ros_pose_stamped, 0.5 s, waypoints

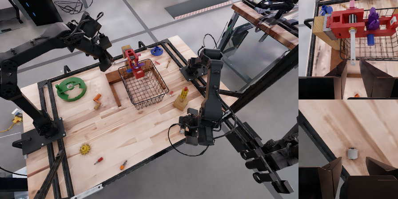R -327 -179 48, 16 20 -97, 80 -60 1, 37. L 107 29 262, 9 -57 -82, -99 4 -13, 19. Camera -445 102 774, 44 -23 -87, -46 -89 1
right_pose: {position: {x: -0.3266, y: -0.1789, z: 0.0484}, orientation: {x: -0.887, y: -0.443, z: -0.116, w: 0.052}}
right_gripper: {position: 0.0373}
left_pose: {position: {x: 0.1069, y: 0.0286, z: 0.2617}, orientation: {x: 0.647, y: -0.699, z: 0.251, w: 0.171}}
left_gripper: {position: 0.0188}

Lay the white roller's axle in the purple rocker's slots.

right_pose: {position: {x: -0.3239, y: -0.1710, z: 0.0187}, orientation: {x: -0.885, y: -0.447, z: -0.119, w: 0.058}}
right_gripper: {position: 0.0375}
left_pose: {position: {x: 0.1069, y: 0.0287, z: 0.2616}, orientation: {x: 0.647, y: -0.699, z: 0.251, w: 0.171}}
left_gripper: {position: 0.0190}
